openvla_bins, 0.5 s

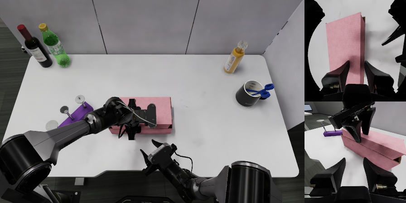R -13 172 780, -59 -42 69, 76 -57 31, 49. L -57 79 800, 17 23 96, 0 97 -23, 43. Camera 853, 0 -45 -89

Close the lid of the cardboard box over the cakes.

128 128 128 128 128 128 128 128 127 128 130 128 129 84
